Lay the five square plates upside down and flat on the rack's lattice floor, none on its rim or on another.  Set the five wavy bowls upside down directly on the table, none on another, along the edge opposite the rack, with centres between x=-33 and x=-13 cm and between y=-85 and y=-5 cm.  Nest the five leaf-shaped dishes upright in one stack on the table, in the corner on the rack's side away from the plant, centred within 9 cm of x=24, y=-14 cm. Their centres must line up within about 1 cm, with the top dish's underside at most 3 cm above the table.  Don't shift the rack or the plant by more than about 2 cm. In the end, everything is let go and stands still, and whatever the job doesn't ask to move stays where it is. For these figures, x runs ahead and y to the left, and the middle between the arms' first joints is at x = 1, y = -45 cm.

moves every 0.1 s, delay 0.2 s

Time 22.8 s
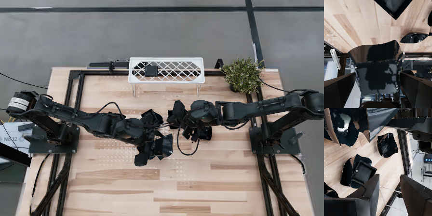C566 R507722333425565514441425531023 L504723302574566487514504599069

R523539519504518466500 L487541449506508535490
R528530519507517466500 L477539454509508534490
R532523519509517466500 L471537457510507533490
R531513517511514469500 L471531467510506527490
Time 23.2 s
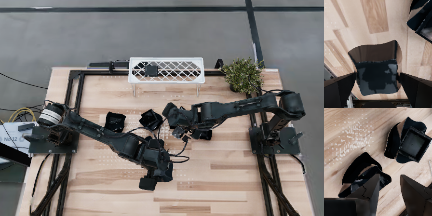C566 R516739340470590532422457546023 L499740281533594487523505597069

R527506514511511473500 L475527476509504521490
R519500510509507481500 L485528488506502512490
R512499507506504488500 L493529494503501506490
R505499503503502495500 L498524498
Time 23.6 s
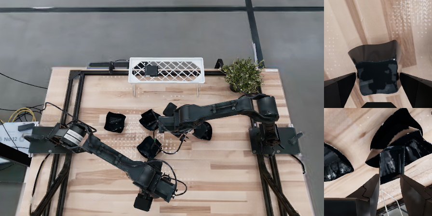C566 R528742346510588546418481555023 L489753271502600498529501596069

R502499501 L499517499
L500509501499500500514
L500503500499500500511
L500500500500500500509
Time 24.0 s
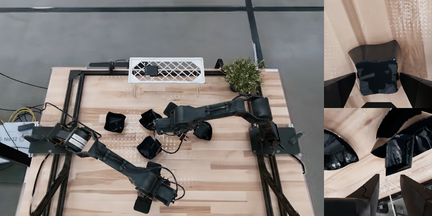C566 R529742347515587548419483556023 L488760271501600498529501596070

hold
hold
hold
hold
